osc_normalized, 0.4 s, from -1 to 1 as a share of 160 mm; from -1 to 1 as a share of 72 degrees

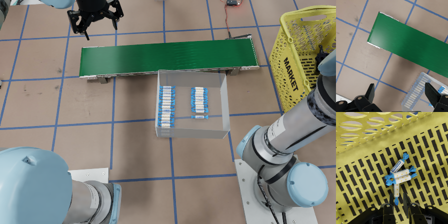R 385 -624 57, 0 1 -100, 93 -37 0, 21. L 477 199 342, -1 5 -100, 43 -90 -5, 89. Camera -38 20 897, 39 -2 -92, -6 -100 -1

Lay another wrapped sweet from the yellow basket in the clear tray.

[0.002, -0.002, -0.009, 0.000, 0.000, 0.000, 0.52, 0.000, 0.000, 0.000, 0.000, 0.000, 0.000, -1.00]
